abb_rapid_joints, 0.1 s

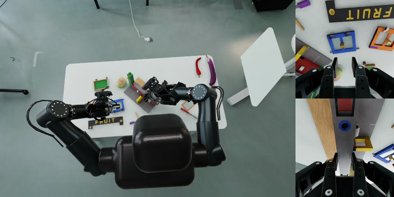R joints 96 -4 -31 78 -52 16 -17, 415 3 106, 37 35 -86, -71 71 -1, 32. L joints -114 40 51 -119 21 2 34, 325 239 153, 33 0 -95, 0 100 1, 32. Camera 9 17 1214, 31 -1 -95, -7 -100 -1
T_ROB_R: MoveAbsJ [96.1,-4.3,-30.8,77.9,-52.1,15.6,-16.7], vmax, fine, tool0;
T_ROB_R: g_MoveTo 31.8;
T_ROB_L: MoveAbsJ [-113.9,39.7,51.1,-119.2,21.3,2.0,33.5], vmax, fine, tool0;
T_ROB_L: g_MoveTo 32.4;

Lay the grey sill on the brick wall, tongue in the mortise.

T_ROB_R: MoveAbsJ [95.5,-3.9,-30.9,76.8,-52.3,15.6,-15.9], vmax, fine, tool0;
T_ROB_R: g_MoveTo 0.0;
T_ROB_L: g_MoveTo 32.3;
